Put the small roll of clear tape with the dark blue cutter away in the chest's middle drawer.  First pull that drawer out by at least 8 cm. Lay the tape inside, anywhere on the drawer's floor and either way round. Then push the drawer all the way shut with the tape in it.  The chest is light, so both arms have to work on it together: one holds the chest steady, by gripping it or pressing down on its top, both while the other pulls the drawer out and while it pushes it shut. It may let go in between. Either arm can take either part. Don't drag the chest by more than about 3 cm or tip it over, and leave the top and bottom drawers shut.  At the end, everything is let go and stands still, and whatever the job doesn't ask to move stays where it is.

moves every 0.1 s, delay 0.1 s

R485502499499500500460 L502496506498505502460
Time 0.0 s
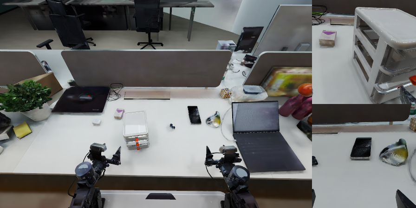C547 R575673337490517598599505509088 L441674339527520594596487475087

R471503499499500499460 L503491512497510505460
R467501500500502500466 L506480515500514506460
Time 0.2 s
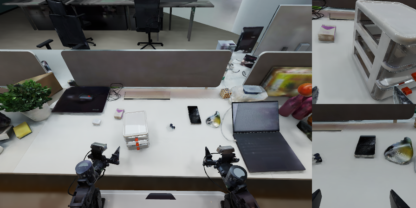C547 R570675337487520597599503513065 L441677340529526592595486473065

R470498501501504501485 L508474516503516507460
R469496501502504502494 L508478515501516507460
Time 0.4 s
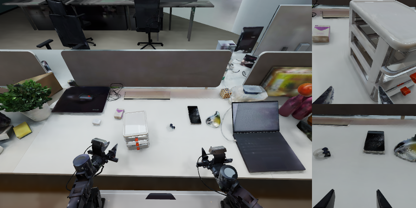C547 R563677336486522596599501514044 L442674343536529589593488466035

R468495501502504503500 L507480515500515507473
R466492502502504504500 L507482514500515507492
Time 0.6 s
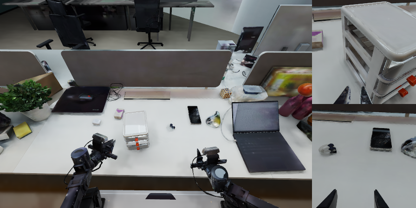C547 R555678336487524596599499514040 L443670347544532584589492456000

R466492502502503504500 L507485513499515507500
R465495501501503503500 L507485513498515507500
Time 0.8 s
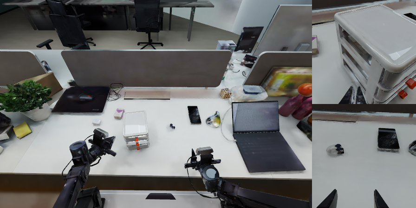C547 R549678336487524596599499513040 L444668349548534581587494451000

R464497501500502503500 L506485513498515507500
R465498501500502503500 L506486512498515507500
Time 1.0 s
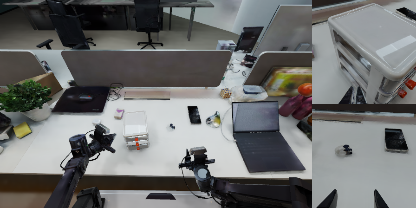C547 R542678336487525596599499514040 L445666352553538575583496444000

R465500500500502502500 L506487512498515506500
R464500500 L507486512498515506500
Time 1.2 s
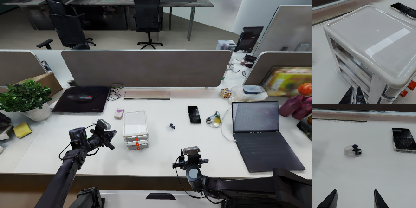C547 R535678336487525596599499514040 L445664354558542570578498437000

R465501500499502501500 L507486511497515506500
R466501500 L507486510497516506500
